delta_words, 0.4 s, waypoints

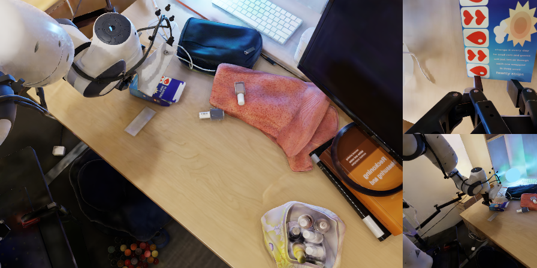R -196 884 603, -7 94 32, -45 26 -85, 36. Camera 923, 0 90 43, 100 0 0

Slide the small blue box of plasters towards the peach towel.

R right 14 down 14 away 6 cw 6 tipleft 1 open 1
